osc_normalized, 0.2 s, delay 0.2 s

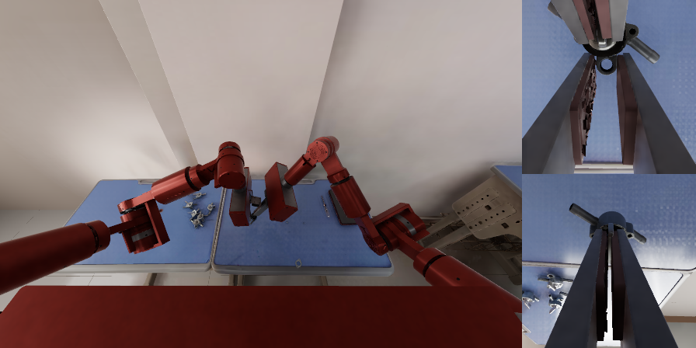R 422 10 96, -5 49 -87, -100 -8 1, 1. L 420 44 68, 0 -9 -100, -100 1 0, 11. Base. Head 0 48. Camera 111 -2 637, 67 0 -74, 0 -100 0

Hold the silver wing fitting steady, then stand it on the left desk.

[-0.007, 0.005, -0.018, 0.003, 0.000, 0.005, 1.00, 0.002, 0.001, 0.000, 0.000, 0.000, 0.000, 1.00, 0.000, 0.000, 0.000, 0.000, 0.000]
